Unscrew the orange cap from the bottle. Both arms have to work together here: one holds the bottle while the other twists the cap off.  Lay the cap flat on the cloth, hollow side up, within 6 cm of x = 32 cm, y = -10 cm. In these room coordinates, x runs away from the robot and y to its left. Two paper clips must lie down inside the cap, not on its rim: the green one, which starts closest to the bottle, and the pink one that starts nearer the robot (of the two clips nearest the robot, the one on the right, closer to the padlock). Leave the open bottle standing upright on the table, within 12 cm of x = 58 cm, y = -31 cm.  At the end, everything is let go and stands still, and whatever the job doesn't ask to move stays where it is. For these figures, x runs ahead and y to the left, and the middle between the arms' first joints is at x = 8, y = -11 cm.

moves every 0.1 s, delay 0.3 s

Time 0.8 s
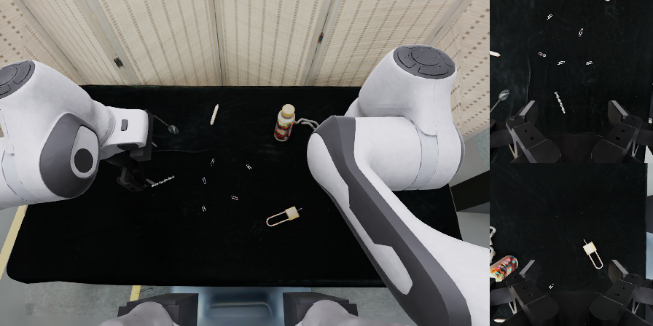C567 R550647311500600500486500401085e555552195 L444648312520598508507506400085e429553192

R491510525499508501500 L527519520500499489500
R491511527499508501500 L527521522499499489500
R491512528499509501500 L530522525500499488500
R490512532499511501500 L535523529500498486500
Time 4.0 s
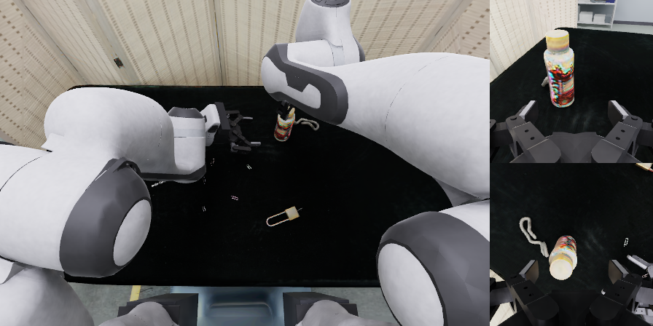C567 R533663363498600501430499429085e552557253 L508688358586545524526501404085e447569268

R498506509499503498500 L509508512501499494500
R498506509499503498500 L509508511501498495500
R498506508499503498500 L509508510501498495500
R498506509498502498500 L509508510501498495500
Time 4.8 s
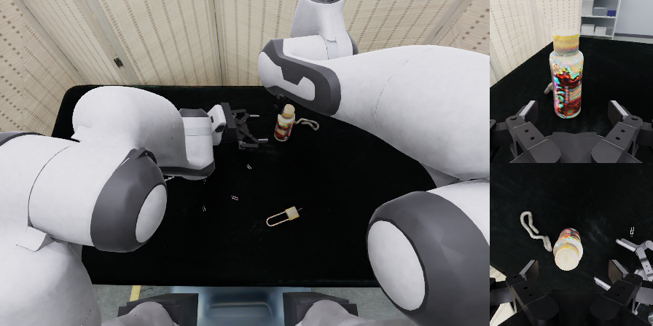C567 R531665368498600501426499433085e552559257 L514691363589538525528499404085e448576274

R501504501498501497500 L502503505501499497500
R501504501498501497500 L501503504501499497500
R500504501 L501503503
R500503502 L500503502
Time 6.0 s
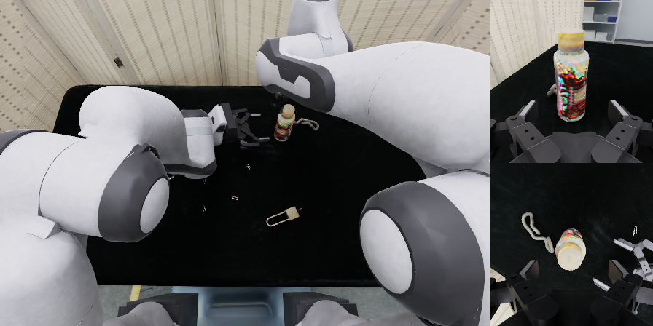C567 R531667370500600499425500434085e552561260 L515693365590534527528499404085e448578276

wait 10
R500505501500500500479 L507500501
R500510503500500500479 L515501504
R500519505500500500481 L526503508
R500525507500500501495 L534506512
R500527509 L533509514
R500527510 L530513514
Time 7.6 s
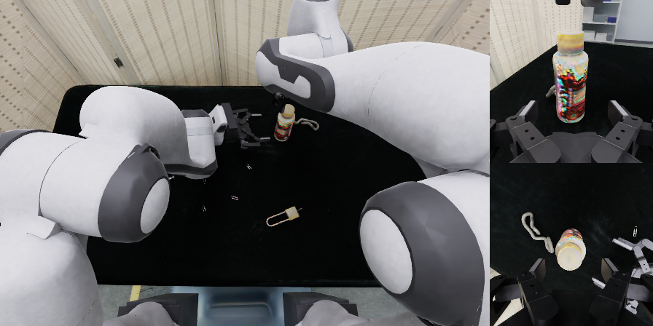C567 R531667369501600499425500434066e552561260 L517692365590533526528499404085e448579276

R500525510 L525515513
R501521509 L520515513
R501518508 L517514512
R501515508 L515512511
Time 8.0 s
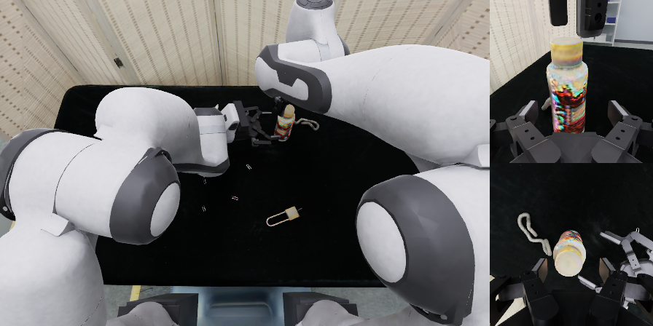C567 R531672369500600498425499434064e552562262 L525692367591533526528500404085e451581277

R501514507 L514511510
R501514507 L513510509
R501515507 L513509509
R501515507 L513509509
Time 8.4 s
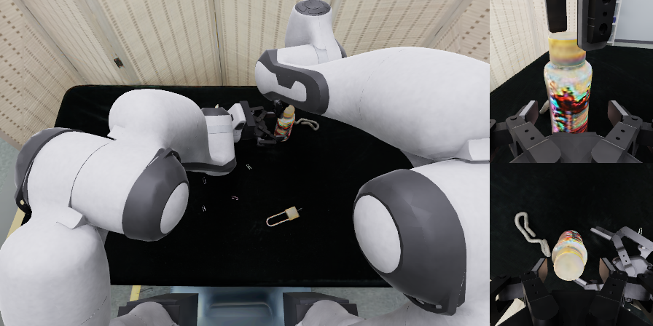C567 R531675370500600498425499434064e552563264 L529694368591533526528500404085e453584279

R502514507 L510508508
R502512507 L508508508
R502511507 L506507507
R501509507 L504507506
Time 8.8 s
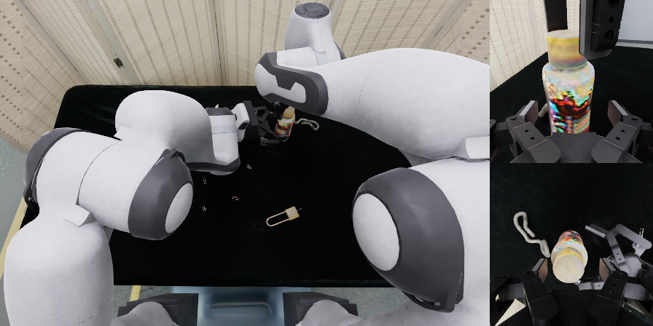C567 R531676370500600498425499434064e552564264 L532695369591533526528500404085e454585279

R501509507 L504506506
R501509506 L504506506
R500507504 L504505505
R500503503 L504504504
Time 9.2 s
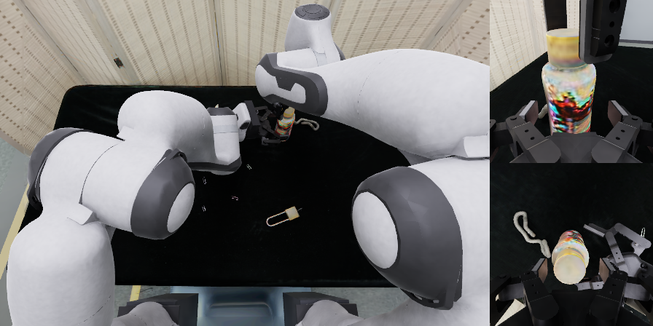C567 R531677370500600498425499434064e552564265 L532696370591533526528500404085e455586280

R499500502 L502503502
R499497502
R499497502
R500497501 L499498500
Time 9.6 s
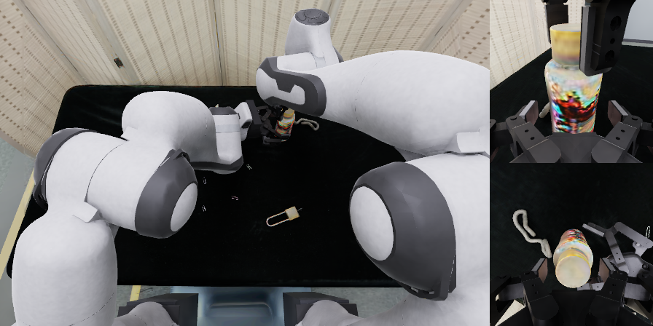C567 R531680371500600499425499434064e552565266 L534697371590534526528499404085e456587280

R500498501 L499498499
L499498499
L499498499
L499498499
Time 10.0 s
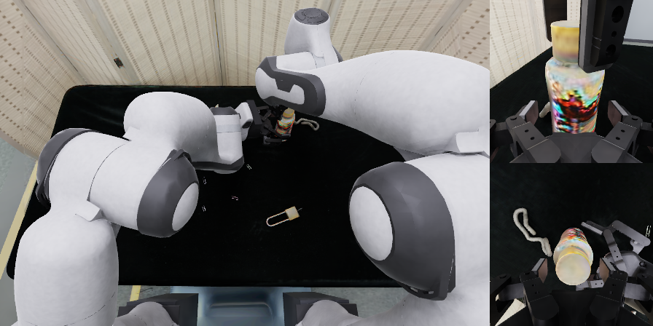C567 R531680372500600500425499434064e552565266 L534698371590534526528499404085e456588281

L499498499
L499498499
L499498499
L499498499
L499498499
L499498499
L499498499
L499499499
L498500498
L498500498
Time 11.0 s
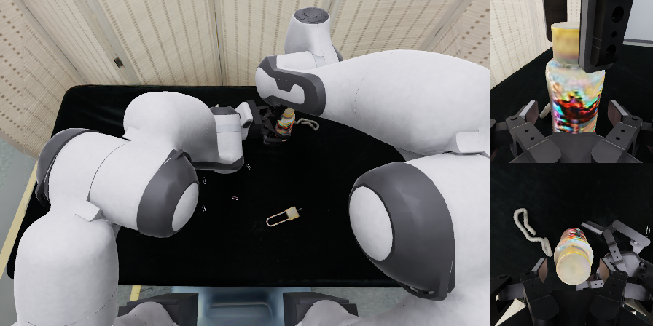C567 R531679372500600499425499434064e552565266 L534698372590534527529499404085e456588281

L498501498
R501500499500500500460 L498501498500500500460
R501500499500500500460 L499500498500500500460
R501500499500500500460 L499500499500500500460
R501500499500500500460 L499499499500500500460
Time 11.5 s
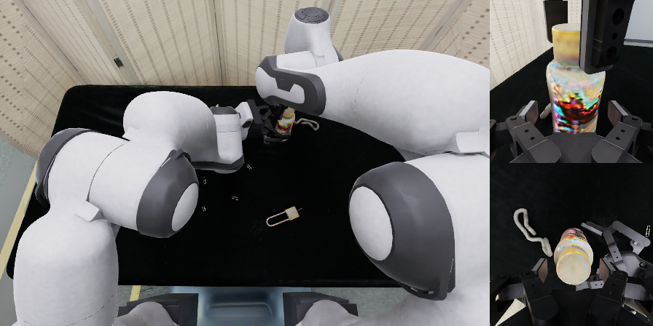C567 R531679372500600499425499434063e552565266 L534697372590534527529499404084e456588281

R501500498500500500464 L499499500500500500460
R501500498500500500464 L499499500500500500460
R501500498500487500464 L500499500500500500460
R501500498500474500490
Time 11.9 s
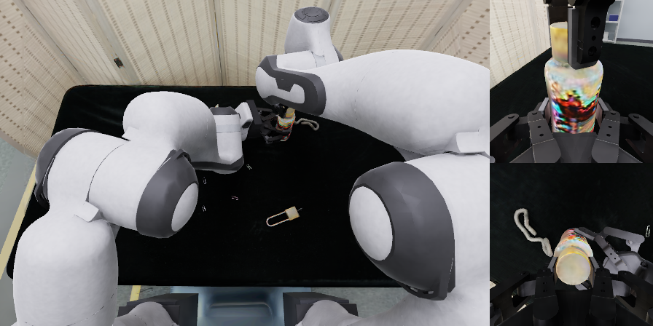C567 R531679372500600499425499434036e552565266 L534698371590534527529499404053e456588281

R501500498500453500490
R501500498500440500490
R501500499500432501490
R502500499500429501490
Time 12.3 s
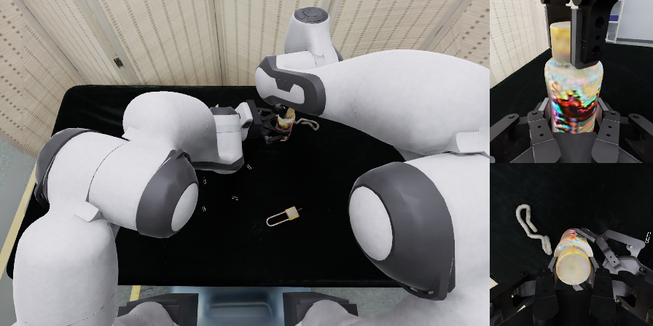C567 R531679372500600499435500424035e552565266 L534698371590535527529499404053e456588281

R502500500500427501490
R502500501500427501490
R502501501500427501490
R502501502500427501490
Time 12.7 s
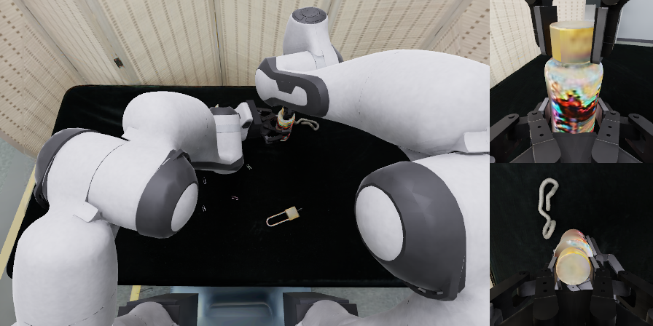C567 R531679371501600499498499400035e553565266 L533698371590535527529499404053e456588281

R502501502500427502490
R502502503500427502490
R502504503500426502490
R502506503500426502490
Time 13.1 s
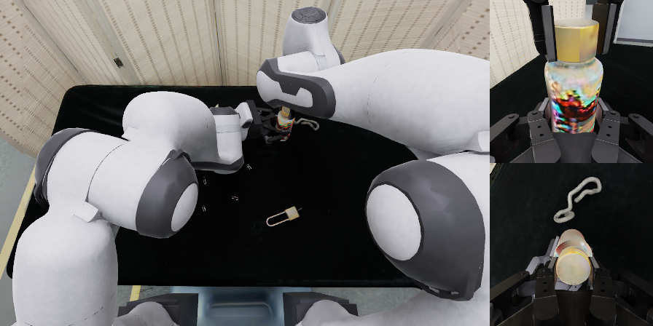C567 R531678370501600499567498426035e556565266 L533698371590535527529499404053e456587281

R501502503501440502490
R501498503501454502490
R500493503501470502490
R500489503501480501490
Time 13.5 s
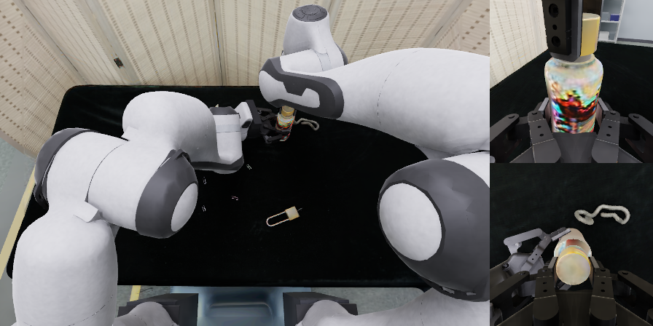C567 R531678370501600499600498491035e559565266 L533698371590535527529498404053e456587280

R500487503501486501490
R499487503501490501490
R499485503501493501490
R499483503501495501490
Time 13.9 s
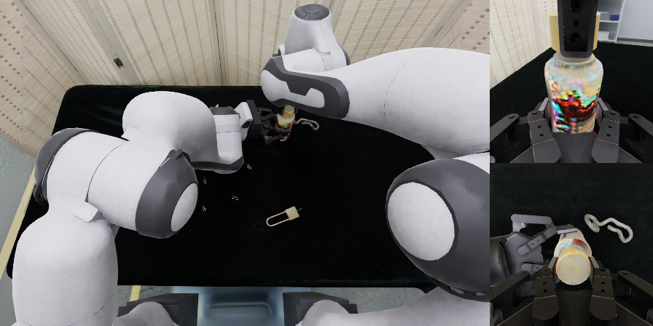C567 R532677371501600499598499520035e560565266 L533697371590535527529499404053e456587280

R499482503502496501490
R499481503502496501490
R499484503502497502490
R499487503502497502490
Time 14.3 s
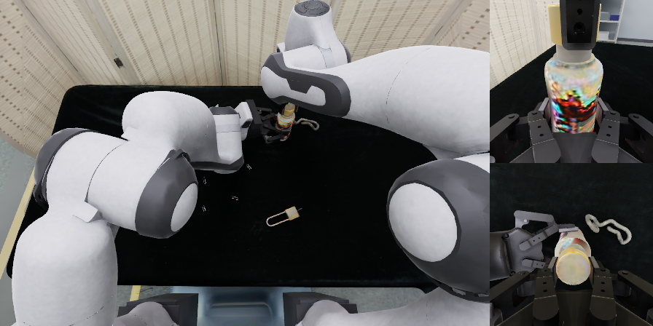C567 R532675371501600498597499526035e560565266 L533697372590535527529499404053e456587280

R499490503502497502490
R499493502501497502490
R499494500501497502490 L498501501
R498495499500497502490 L497502502
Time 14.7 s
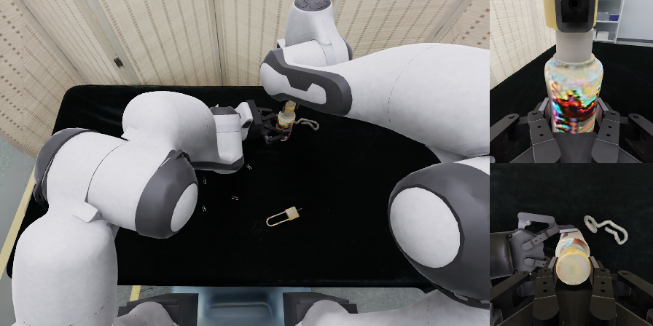C567 R532672371502600499597498526035e560564265 L534697371590534527529499404053e456587280

R499496499500497502490 L497502502
R499496499 L497502502
R499497499 L497501501
R498498498 L498501501
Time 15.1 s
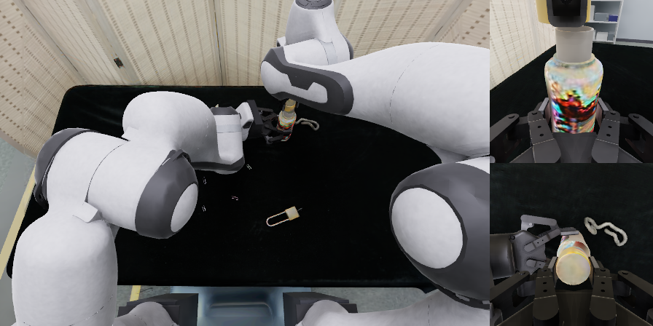C567 R532671372501600500596499528035e560564265 L534697371590534526528499404053e456587280

R498499498 L498501501
R499500498
hold
hold
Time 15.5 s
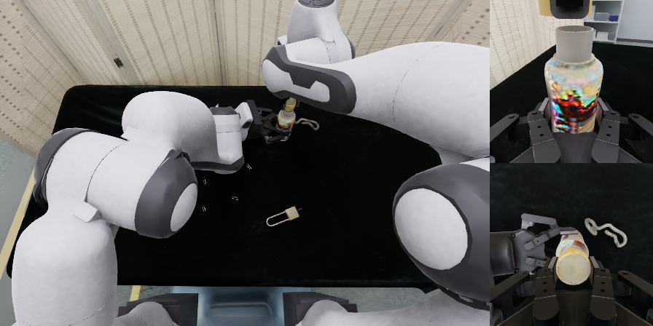C567 R532671372500600500596500529035e561564264 L534697371590534527529499404053e456587280

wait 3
R500495499 L501498500
R500489499 L501495500
R502483495 L502492495
R503479491 L503489491
R503482492 L503489491
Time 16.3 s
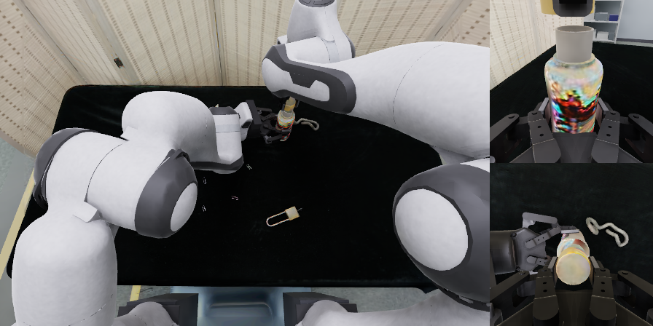C567 R531670371500600499596500529035e561564264 L533697371590534527529499404053e456587280

R505489488 L504490486
R505496485 L505492483
R505501484 L506493482
R504502486 L506494483
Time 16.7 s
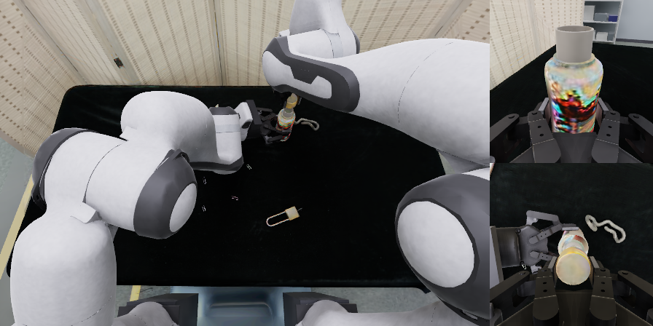C567 R532665370500600499596500529035e560562261 L534696370590534526528499404053e455587280

R503501491 L505494487
R501500495 L503496492
L502498495502498500490
L502500497502497500490
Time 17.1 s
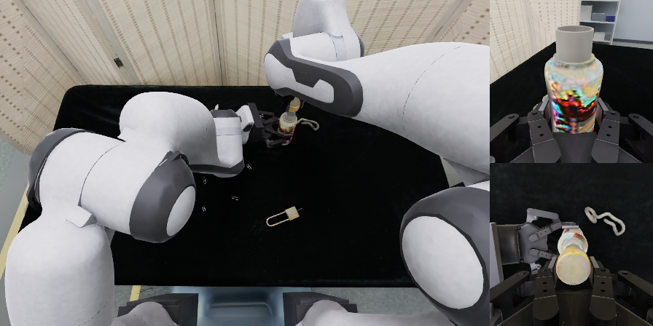C567 R534664366500600498596500529035e559560258 L535696366591535524527498404053e455585279

R500501502 L502501498502497500490
R500501502 L502501500502497500490
R500501502 L503501500502497500490
L503500501502497500490
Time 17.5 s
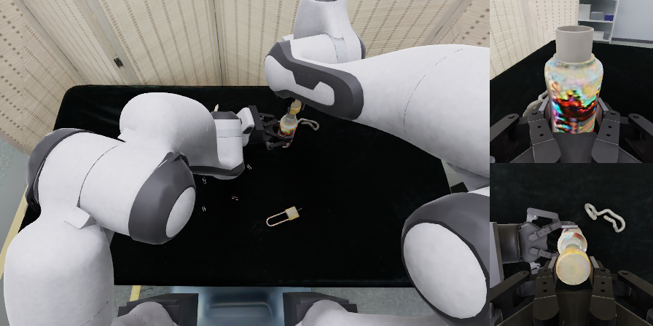C567 R534664364501600497596500529035e559559256 L535697365591535524526498404053e456585279

L504499502502497500490
L504499502502497500490
L504499502502497500490
L504499502502497500490
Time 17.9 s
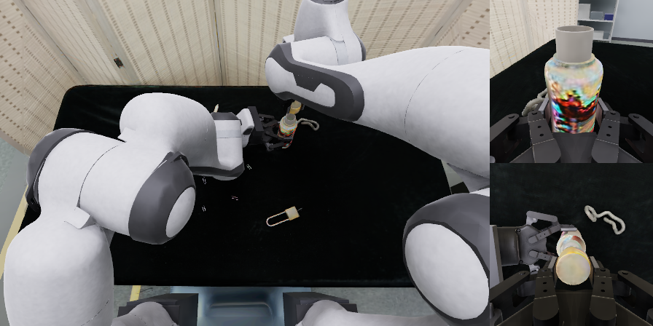C567 R534664365500600499596500529035e559559256 L535698364590535524526498404053e456585279

L503500501
L502501500
hold
hold
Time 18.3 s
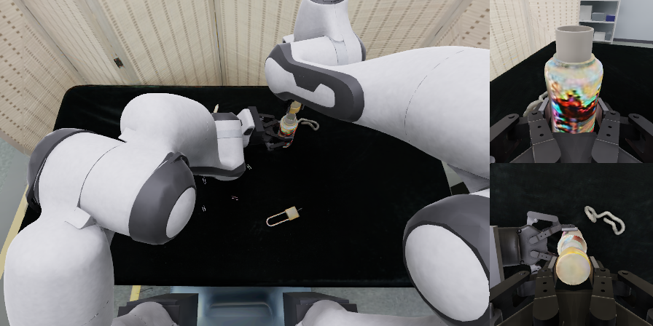C567 R534664365500600500596500529035e559559256 L535697365590534525527499404053e456585279

hold
hold
hold
R500499500 L499499500500500500533
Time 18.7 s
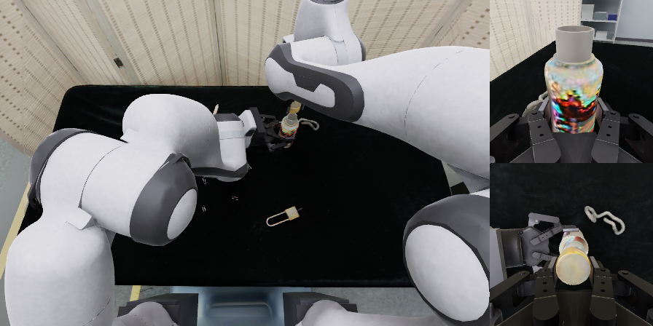C567 R534664365500600500596500529035e559559256 L536698364590535527529499404053e456585278

R500498500 L499499500500500500533
R498495499500501502490 L498499500500500500533
R496493498499501505490 L496499500500500500525
R491492494497500511490 L487497497500500500512
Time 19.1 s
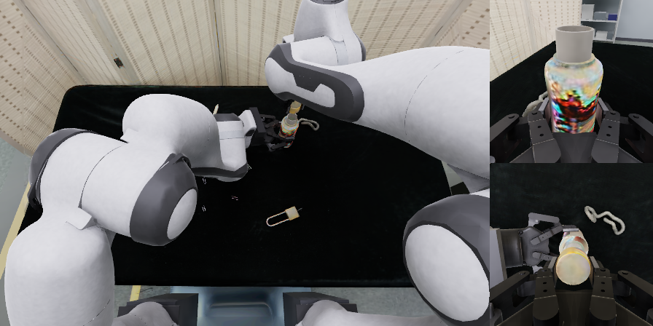C567 R534664365500600500596500529035e559559256 L536698365590535527529499404053e456585278

R487493491496500516490 L478496494
R485494487494500520490 L465491490
R484495485493499522490 L456486486
R488497488494499515490 L464487486
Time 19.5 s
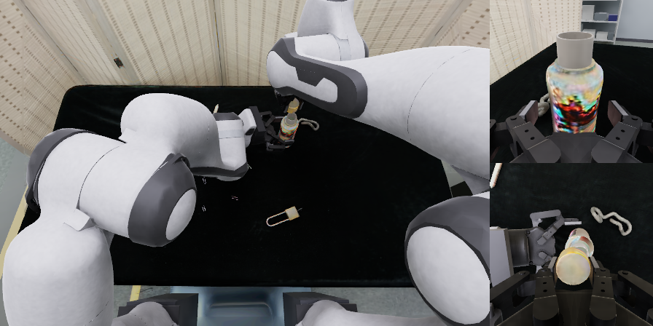C567 R531663364492600498596508528035e560558255 L535696365590535527529500404085e456584278

R487497488494499516490 L465483481500503497500
R482497487494499519490 L467481478500504496500
R478497485493499523490 L467478474500504495500
R478498485492499524490 L466475473500504494500
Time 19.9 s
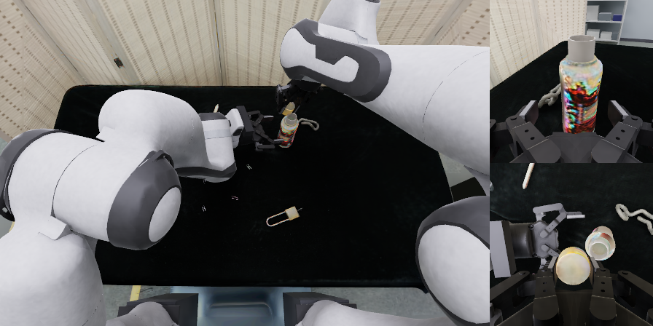C567 R528661361472596493592529527035e562558254 L525693364589534530532500405085e451579275

R479499486492499525490 L466472472501504493500
R477499488492499525490 L467470471501504492500
R476500490492498526490 L467470471501504492500
R476500490492498527490 L467471471501504493500
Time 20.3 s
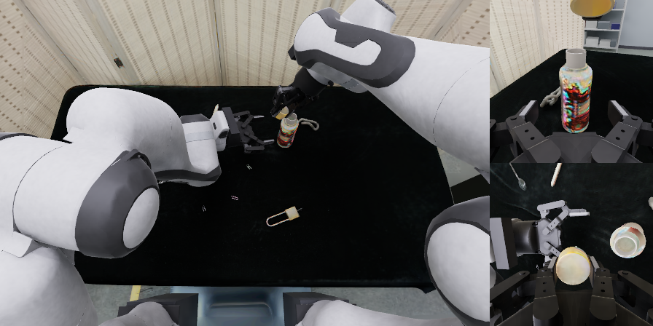C567 R522660356452587487583550525035e564558254 L517686359591529531532500405085e446573271

R475499490492498528490 L467471471501504493500
R476499491492498528490 L467471471501504493500
R476498491492498528490 L468471471502504492500
R476498491492498528490 L468471472502504492500
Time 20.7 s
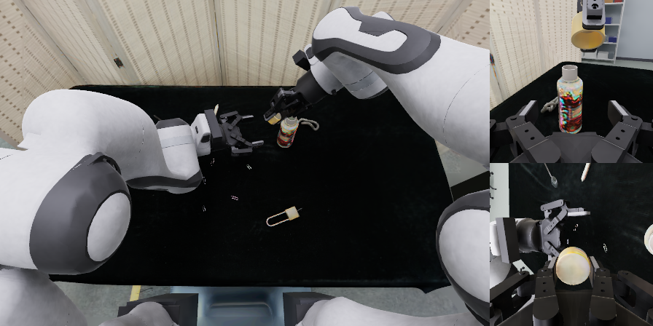C567 R516659351432571482568570520035e568560256 L508677354593520531532500405085e441567266

R476497490492498529490 L468471472501504492500
R476497490492499529490 L468471472501504493500
R477496490492499529490 L469471472501503493500
R478496490492498529490 L470471472501503493500
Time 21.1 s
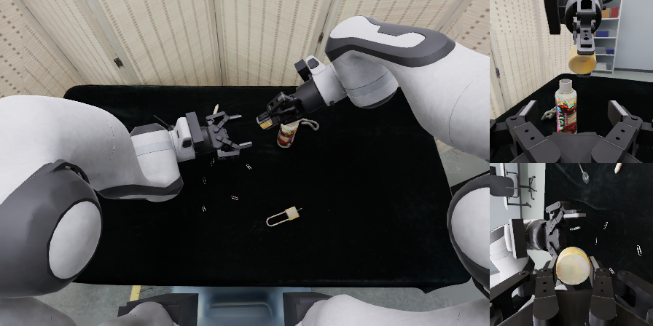C567 R510658348418553477551585515035e573563259 L500669349594513531532500405085e436563261

R479495490492498528490 L479476476500504494500
R480495491493498528490 L488481480500504495500
R484496494494499523490 L503489487499504497500
R489496497495499517490 L513495491499504498500
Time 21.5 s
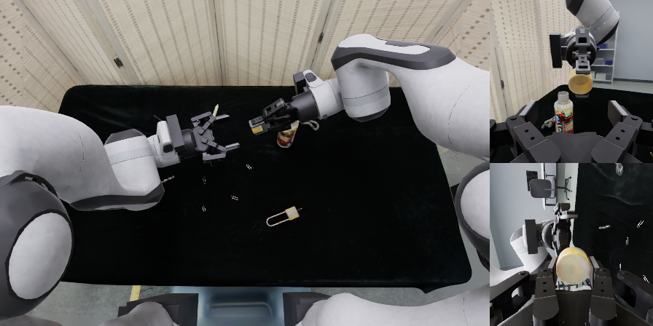C567 R503657343407525474524597507035e580569265 L491659343595504532532500405085e432559254

R493496500497499512490 L515499494498504499500
R496495501498499508490 L517500496498503499500
R498495502499498506490 L516501500498502499500
R499495502499498505490 L515501502
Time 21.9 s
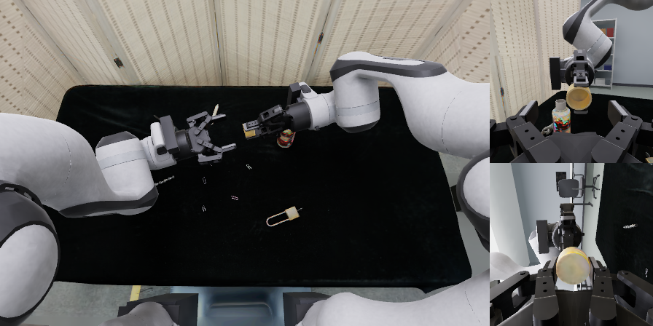C567 R499657340404506473506600501035e585575269 L491655340595501531531501405085e431557251

R499496502499498504490 L514502503
R499497502499498504490 L512503504
R499498503499499504490 L512504505
R500499504499499503490 L513504506
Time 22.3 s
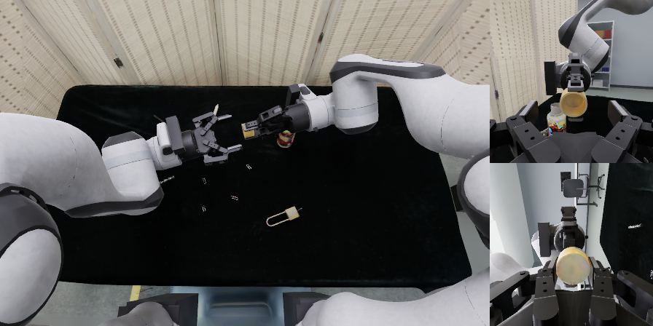C567 R498656340404503473503600501035e586576270 L494654339595499530530501405085e432557251

R500500503 L511504506
L509505506
L506505506
L505505505
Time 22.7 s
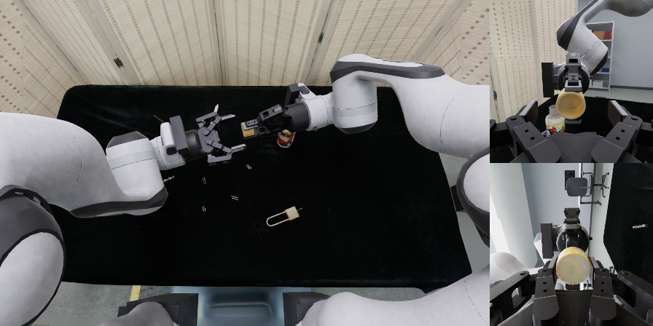C567 R498655340404500472500600500035e587577271 L497654339595499530530500405085e433557251

R500500498 L504505505
R500501498 L504505505
R501501497 L504505505
R501501497 L504505504
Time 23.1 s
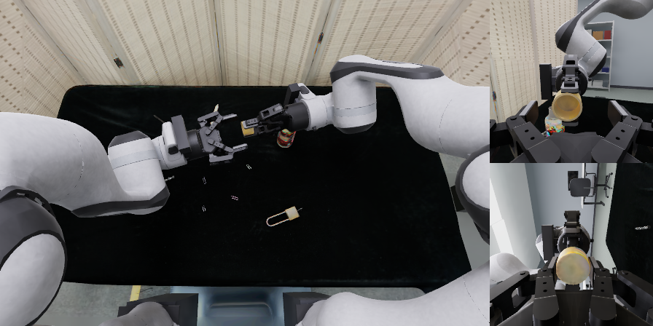C567 R498655341404498472498600500035e588579272 L498654340595499530530501405085e433557251

R501501498 L503505503
R501501498 L501504502
L500502501
hold
